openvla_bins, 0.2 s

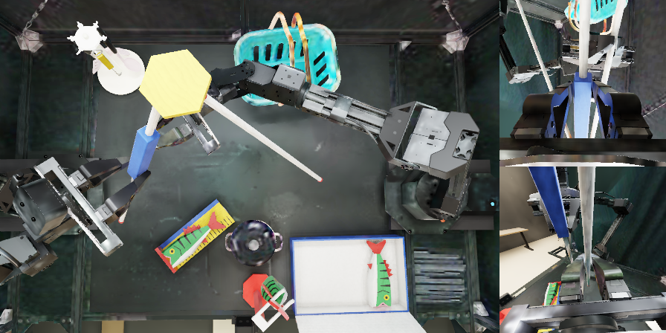R -171 -43 554, -82 56 -10, -56 -83 1, 7. L -167 3 488, 71 -57 41, -65 -76 7, 20. Camera 888, 1 -9 -100

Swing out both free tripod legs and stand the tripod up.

132 112 133 144 133 133 11 128 128 128 128 128 128 0
